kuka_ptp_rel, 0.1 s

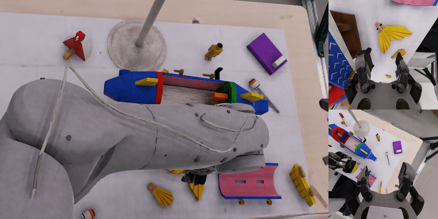R joints 44 27 -61 -123 -33 -10 31, 348 -333 259, 62 35 -71, 49 -87 0, 89. L joints 28 -96 17 -68 33 -1 -66, 249 -76 63, 0 1 -100, -100 -5 0, 63. Camera 147 199 852, 26 -28 -92, -8 -96 27

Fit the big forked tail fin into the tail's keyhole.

R: PTP_REL {A1 0.03, A2 -0.04, A3 -0.09, A4 0.06, A5 0.00, A6 0.01, A7 -0.02}
R: GRIP(89.7)
L: GRIP(62.5)
